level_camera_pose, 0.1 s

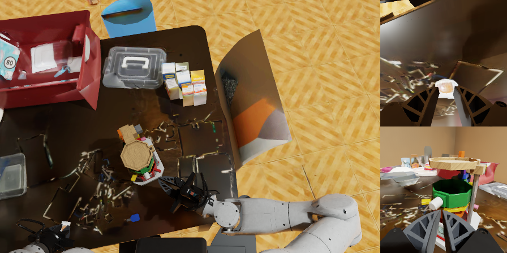R -109 1046 225, -85 18 50, 50 -2 86, 4. L -462 1128 79, 6 86 50, -99 0 11, 27. Camera 1194, -1 92 38, 100 1 0
R473761306415518550550498586004 L384782270506586550401500511027

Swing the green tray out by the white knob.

R470762308415518549549498587003 L384782270506586550401500511000
